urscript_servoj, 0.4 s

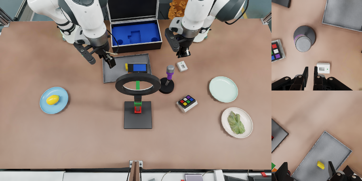R joints 32 4 10 -108 -3 113 90, 442 -146 320, 4 -3 -100, -73 -68 -1, 84. L joints -40 -14 1 -134 4 119 32, 374 262 281, 3 5 -100, -95 -30 -4, 16. Camera 820 19 943, -33 -1 -94, 0 100 -1
servoj([0.5663, 0.0693, 0.1667, -1.8809, -0.0525, 1.9665, 1.5783]) # right
rq_move(14) # right
servoj([-0.6929, -0.2512, 0.0216, -2.3461, 0.0777, 2.0742, 0.5539]) # left
rq_move(209) # left

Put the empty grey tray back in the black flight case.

servoj([0.5208, -0.0527, 0.1245, -1.9975, 0.0033, 1.9750, 1.2277]) # right
rq_move(15) # right
servoj([-0.7521, -0.1415, -0.0120, -2.3096, 0.0821, 2.1500, 0.7211]) # left
rq_move(195) # left
